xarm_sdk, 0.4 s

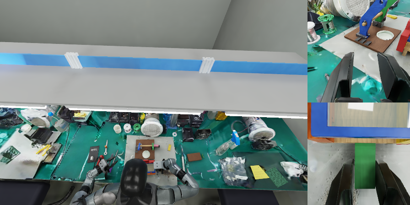R 186 -107 14, -6 50 -87, 99 13 0, 20. L 199 213 115, 68 -71 -20, -73 -68 -7, 29. Camera -48 -66 1090, 64 3 -76, 7 -100 2
right.set_servo_cartesian([186.3, -106.9, 13.9, 180.0, -30.0, 97.2])
right.set_gripper_position(209)
left.set_servo_cartesian([198.9, 213.1, 115.0, -161.0, -77.9, -65.8])
left.set_gripper_position(303)

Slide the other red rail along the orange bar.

right.set_servo_cartesian([186.3, -106.9, 13.9, 180.0, -30.1, 97.3])
right.set_gripper_position(0)
left.set_servo_cartesian([156.7, 312.4, 110.1, -171.7, -77.5, -28.3])
left.set_gripper_position(310)
